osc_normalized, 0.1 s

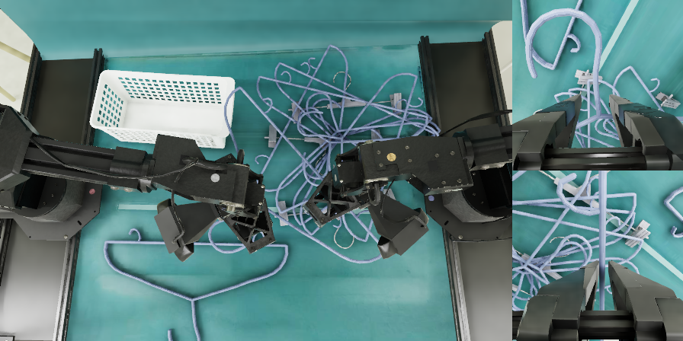R -30 -135 187, -1 0 -100, -63 78 0, 3. L -58 32 200, 1 -1 -100, 90 45 0, 23. Camera -144 5 799, 26 1 -97, 0 -100 -1

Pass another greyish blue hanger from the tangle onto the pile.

[0.000, 0.000, 0.000, 0.000, 0.000, 0.000, 1.00, 0.001, 0.000, 0.002, 0.000, 0.000, 0.000, 0.15]
